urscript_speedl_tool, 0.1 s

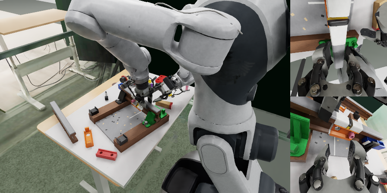R 37 598 793, -83 29 -48, -56 -47 68, 44. L 12 575 712, 18 98 7, 72 -18 67, 28. Camera 698, 0 60 80, 100 0 0

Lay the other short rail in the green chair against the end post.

speedl(in_tool([0.000, 0.000, 0.000, 0.00, 0.00, 0.00]), a=5) # right
rq_move(160) # right
speedl(in_tool([0.004, 0.002, -0.002, 0.00, 0.00, 0.00]), a=5) # left
rq_move(255) # left
